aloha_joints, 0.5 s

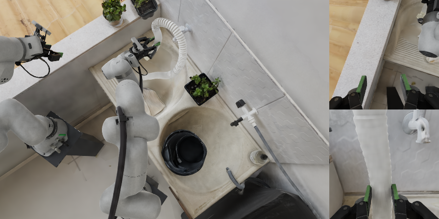R joints 27 53 20 -84 -121 107 136, 737 96 185, 95 -29 -10, -29 -96 -1, 39. L joints -6 -66 16 -160 16 124 0, 344 372 404, 48 2 -88, 2 -100 -1, 65. Camera 234 -316 1413, 17 12 -98, 57 -82 0
[-0.108, -1.147, 0.286, -2.799, 0.287, 2.165, -0.008, 0.71, 0.476, 0.930, 0.352, -1.459, -2.104, 1.871, 2.372, 0.43]

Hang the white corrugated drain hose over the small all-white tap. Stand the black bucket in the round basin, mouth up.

[-0.108, -1.148, 0.286, -2.799, 0.287, 2.163, -0.008, 0.71, 0.463, 1.090, 0.289, -1.216, -2.169, 1.955, 2.342, 0.00]
